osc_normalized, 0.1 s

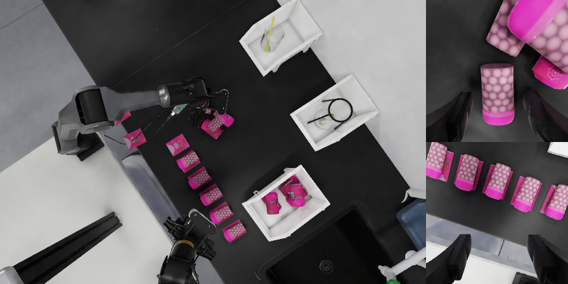R 179 -154 148, 19 10 -98, 32 -95 -3, 60. L 408 155 22, 2 0 -100, -70 -71 -1, 54. Camera 336 -26 935, 4 6 -100, 82 -57 0

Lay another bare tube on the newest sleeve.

[0.000, 0.000, 0.000, 0.000, 0.000, 0.000, -0.21, 0.000, 0.000, 0.000, 0.000, 0.000, 0.000, -0.09]
